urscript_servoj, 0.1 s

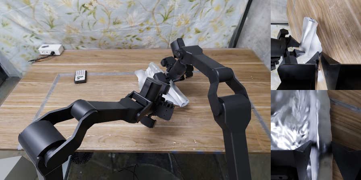R joints 10 137 120 -53 -8 -11, 535 -125 71, 33 21 -92, 41 -91 -6, 37. L joints -41 109 64 6 -2 85, 391 -74 91, 61 -48 -62, -53 33 -78, 2. Camera -39 17 635, 68 3 -73, 1 -100 -3
servoj([0.1813, 2.3827, 2.1012, -0.9179, -0.1480, -0.1990]) # right
rq_move(144) # right
servoj([-0.7083, 1.8959, 1.1121, 0.1123, -0.0302, 1.4831]) # left
rq_move(249) # left

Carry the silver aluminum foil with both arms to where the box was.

servoj([0.2067, 2.4043, 2.1301, -0.9235, -0.1438, -0.1876]) # right
rq_move(160) # right
servoj([-0.6874, 1.8822, 1.0715, 0.1418, -0.0228, 1.4967]) # left
rq_move(255) # left
